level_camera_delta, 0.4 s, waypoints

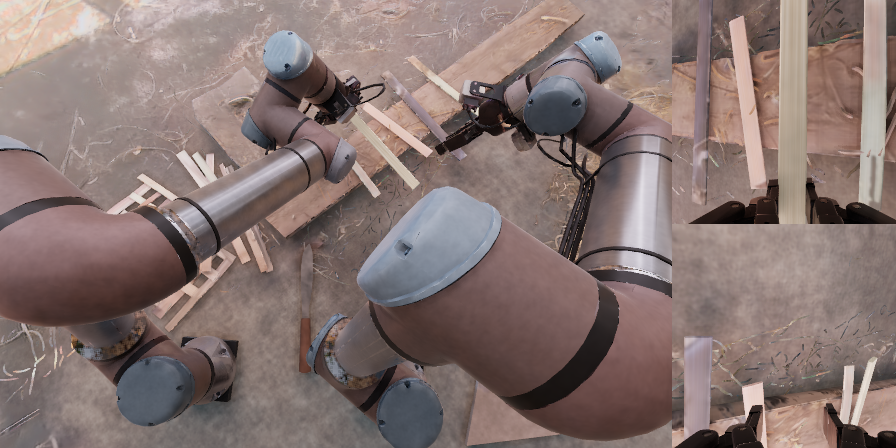R 237 685 368, -52 85 -1, -64 -41 -65, 52. L 6 712 481, 35 90 25, -72 43 -55, 23. Camera 837, -4 97 25, 100 4 0

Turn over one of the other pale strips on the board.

R491554520532497465499 L501564504469500542477
